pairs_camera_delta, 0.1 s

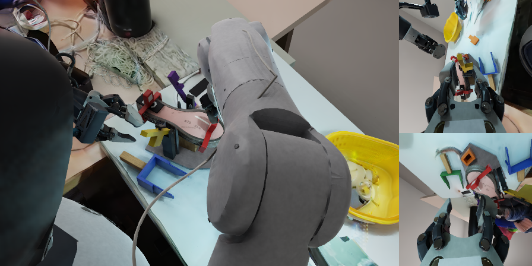R 54 -54 911, 1 29 96, -94 33 -10, 58. L -126 -4 870, 88 41 26, -47 85 25, 34. Camera 986, 0 -54 -84

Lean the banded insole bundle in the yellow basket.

R: position x=-55 y=-12 z=+16 rotation rx=-1.6 ry=-4.7 rz=-15.5 grip=+1 | L: position x=-27 y=-23 z=-5 rotation rx=-1.4 ry=-3.6 rz=-1.7
